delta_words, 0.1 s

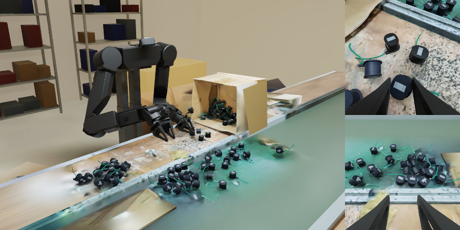R -13 573 1256, 56 53 -63, -74 0 -67, 42. L 112 665 1554, 74 64 -22, -28 -1 -96, 32. Camera 700, 0 34 94, 100 0 0

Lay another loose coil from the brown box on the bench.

R right 0 tipaway 0 open 1 L right 1 down 2 near 3 tipright 1 close 5
